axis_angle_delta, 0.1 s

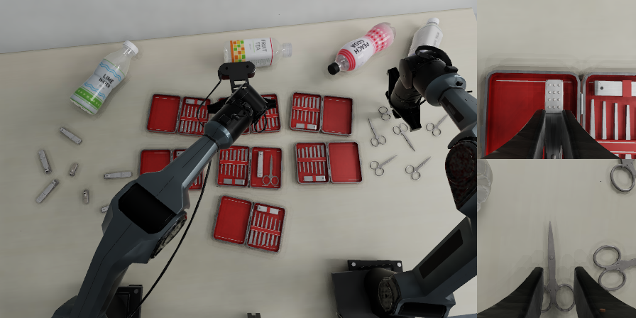R 417 -449 31, 1 -34 -94, -99 -11 2, 25. L 463 -32 38, 41 1 -91, -1 -100 -1, 12. Camera 156 -4 702, 24 -1 -97, -9 -100 -1

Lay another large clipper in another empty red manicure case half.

right position: 0.4 -0.8 -1.5; rotation: 0.02 -0.57 0.82 1.5; gripper: 2.5
left position: -0.2 -0.2 -1.8; rotation: 0.68 0.73 -0.10 0.8; gripper: 0.0
